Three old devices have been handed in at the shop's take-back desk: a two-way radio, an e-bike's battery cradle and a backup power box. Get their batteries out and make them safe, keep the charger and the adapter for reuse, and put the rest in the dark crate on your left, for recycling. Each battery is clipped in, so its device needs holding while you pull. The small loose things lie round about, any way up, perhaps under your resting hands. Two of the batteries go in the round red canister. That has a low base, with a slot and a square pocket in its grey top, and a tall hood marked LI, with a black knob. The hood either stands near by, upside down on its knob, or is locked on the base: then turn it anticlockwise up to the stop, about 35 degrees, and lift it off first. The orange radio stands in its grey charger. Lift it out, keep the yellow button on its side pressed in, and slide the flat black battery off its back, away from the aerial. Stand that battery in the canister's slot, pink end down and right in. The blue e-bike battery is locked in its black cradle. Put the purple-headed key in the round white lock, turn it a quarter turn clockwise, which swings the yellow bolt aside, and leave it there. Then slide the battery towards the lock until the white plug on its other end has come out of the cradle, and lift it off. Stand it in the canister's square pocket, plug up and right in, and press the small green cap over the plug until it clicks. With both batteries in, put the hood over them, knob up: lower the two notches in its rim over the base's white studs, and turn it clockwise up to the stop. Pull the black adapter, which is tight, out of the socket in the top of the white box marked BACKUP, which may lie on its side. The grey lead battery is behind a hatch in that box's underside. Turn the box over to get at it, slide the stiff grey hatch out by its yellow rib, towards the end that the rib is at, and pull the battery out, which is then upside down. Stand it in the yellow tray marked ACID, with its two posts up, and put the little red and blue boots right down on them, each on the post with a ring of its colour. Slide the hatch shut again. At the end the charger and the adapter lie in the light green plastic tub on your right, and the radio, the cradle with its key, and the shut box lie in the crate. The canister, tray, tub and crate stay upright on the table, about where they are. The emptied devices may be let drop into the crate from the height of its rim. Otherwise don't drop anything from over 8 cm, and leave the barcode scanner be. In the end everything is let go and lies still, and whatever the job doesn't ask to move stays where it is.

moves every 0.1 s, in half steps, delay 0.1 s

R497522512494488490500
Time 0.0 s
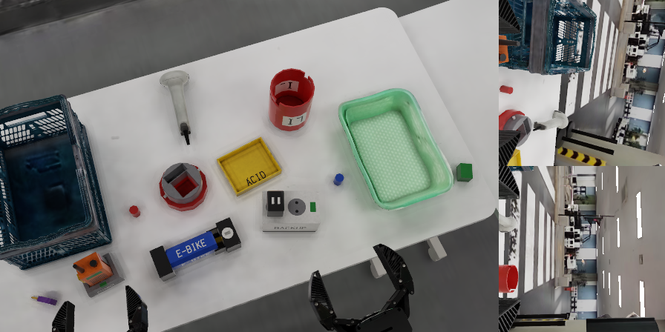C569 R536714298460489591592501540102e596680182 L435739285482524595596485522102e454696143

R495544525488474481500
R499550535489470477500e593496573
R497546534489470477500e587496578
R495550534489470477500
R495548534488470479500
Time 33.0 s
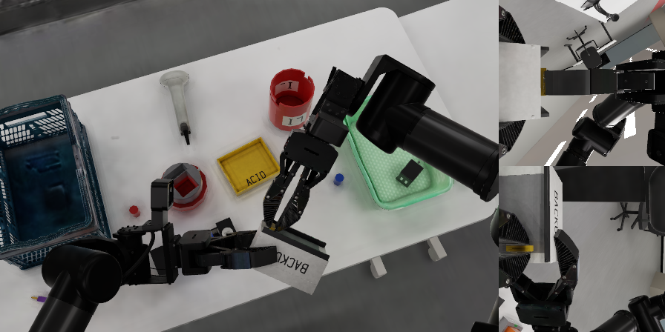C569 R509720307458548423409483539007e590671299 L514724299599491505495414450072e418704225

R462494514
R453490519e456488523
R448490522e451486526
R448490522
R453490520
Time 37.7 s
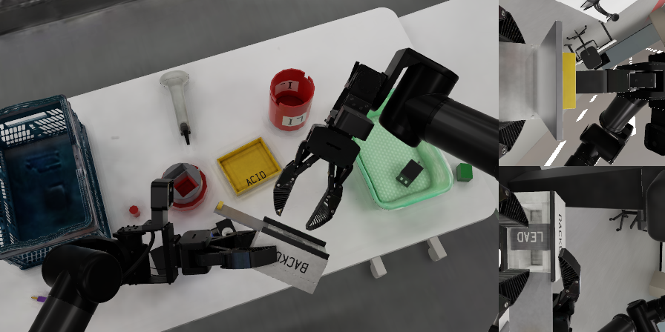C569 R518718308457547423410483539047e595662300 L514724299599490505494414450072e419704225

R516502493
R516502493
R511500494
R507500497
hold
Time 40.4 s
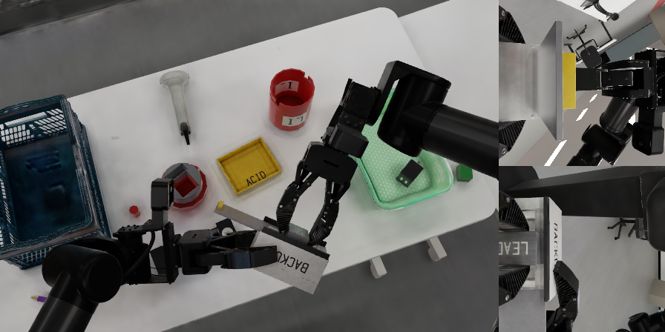C569 R520721304462548421408486536036e595661301 L514724299599490505494414450072e419704225

R516484532
R508490520
R502488519
R502486517
R502486519
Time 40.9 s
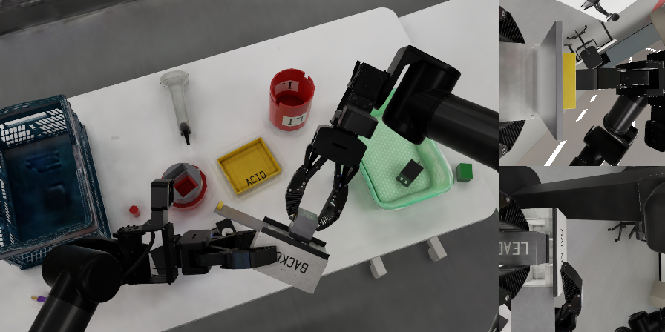C569 R523718309463548421407487536036e593659302 L514724299599490505494414450072e419704225

R501488516
R501488515e488486510
R501488515e488484510
R503492515
R502494511
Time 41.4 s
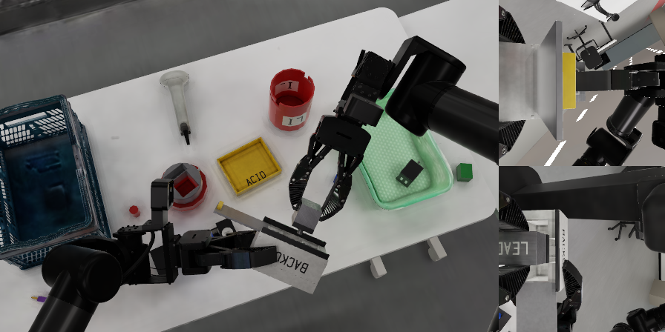C569 R524716312463548421407487536036e592657303 L514724299599490505494414450072e419704225

R499496506
R497496503
R498496502
R496496501
R498498502
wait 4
R503500503498516502490
R507500504496532501490
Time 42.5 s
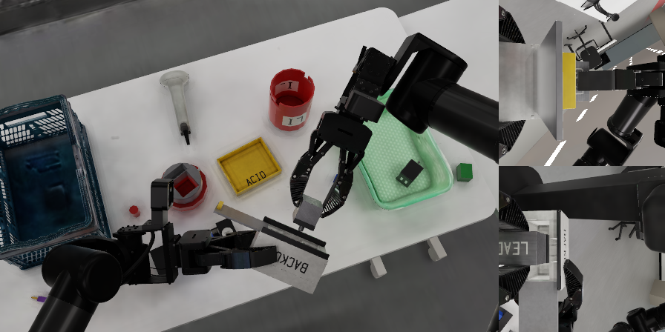C569 R523715313458547422409485540036e594657302 L514724299599490505494414450072e419704225

R518504504494538499490
R516502501496538499490
R514506501496538501490
R516510499494538501490
R515520499494538501490
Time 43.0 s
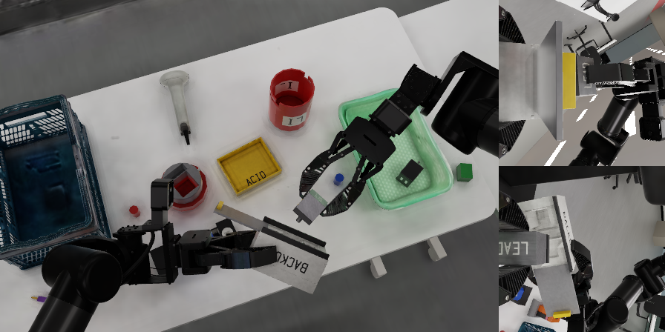C569 R526716316433544440430487570036e608654293 L514724299599490505494414450072e419704225

R517526498494538501490
R515534495494536501490
R515538495494536501490
R515544497492538500490
R517548498492538500490
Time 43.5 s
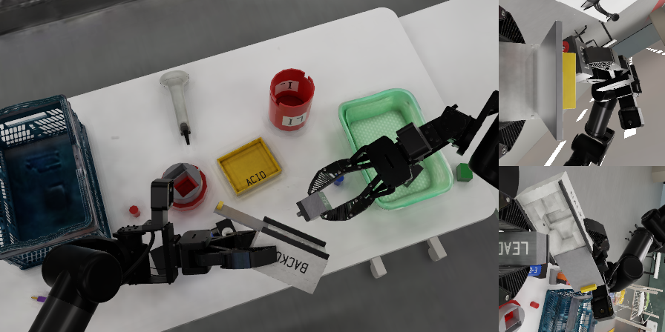C569 R529724318415541466458489590036e618653283 L514724299599490505494414450072e419704225

R517554496492538500490
R516558493494538501490
R516562493494536501490
R516566491492536500490
R516572493492536500490
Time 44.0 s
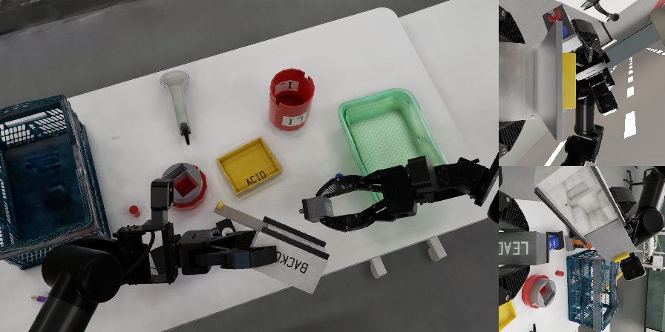C569 R532738320408539496493493599036e622655277 L514724299599490505494414450072e419704225

R516576491492536500490
R510552490494520501490
R511552488494518499490
R510562500496528501490e490538498
R510562490494522501490e491540496
